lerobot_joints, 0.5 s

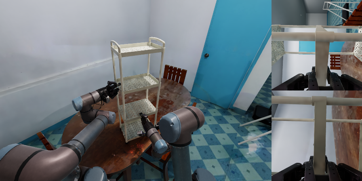R joints 117 -68 142 -254 -94 -90, 422 40 295, 92 40 0, 1 0 -100, 27. L joints 79 -108 126 -197 -126 -89, 444 195 561, 69 -73 0, 0 0 -100, 27. Camera -310 68 1005, 84 1 -54, 1 -100 -1
{"right_j1.pos": 117.2, "right_j2.pos": -68.0, "right_j3.pos": 142.0, "right_j4.pos": -254.1, "right_j5.pos": -93.9, "right_j6.pos": -89.7, "right_grip.pos": 31, "left_j1.pos": 78.8, "left_j2.pos": -108.2, "left_j3.pos": 126.0, "left_j4.pos": -197.4, "left_j5.pos": -125.9, "left_j6.pos": -89.0, "left_grip.pos": 31}

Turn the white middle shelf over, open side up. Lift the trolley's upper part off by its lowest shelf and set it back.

{"right_j1.pos": 117.2, "right_j2.pos": -68.0, "right_j3.pos": 142.0, "right_j4.pos": -254.1, "right_j5.pos": -93.9, "right_j6.pos": -89.7, "right_grip.pos": 0, "left_j1.pos": 78.7, "left_j2.pos": -111.0, "left_j3.pos": 111.9, "left_j4.pos": -180.7, "left_j5.pos": -125.9, "left_j6.pos": -89.0, "left_grip.pos": 0}
